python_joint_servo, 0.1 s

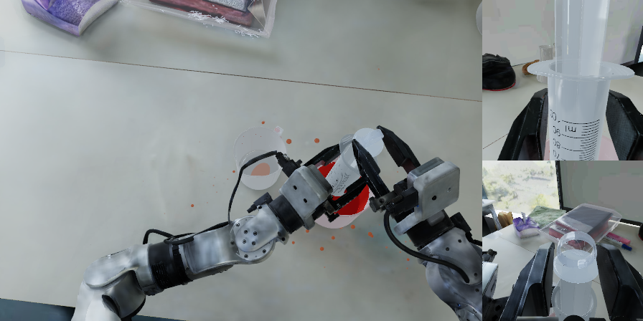R joints -16 -58 -21 -38 85 43 -2, 319 -137 254, 84 53 -3, 53 -84 -8, 29. L joints -50 18 -56 -6 -42 6 20, 323 -137 170, 64 -76 9, -76 -64 -1, 38. Camera 80 1 925, 29 2 -96, 6 -100 0
right.servo_j([-0.279, -1.010, -0.375, -0.665, 1.479, 0.755, -0.033])
right.gripper.move(0.029)
left.servo_j([-0.876, 0.311, -0.983, -0.112, -0.737, 0.099, 0.356])
left.gripper.move(0.038)

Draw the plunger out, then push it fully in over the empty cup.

right.servo_j([-0.288, -1.013, -0.376, -0.664, 1.485, 0.756, -0.036])
right.gripper.move(0.000)
left.servo_j([-0.877, 0.312, -0.981, -0.116, -0.744, 0.107, 0.357])
left.gripper.move(0.028)
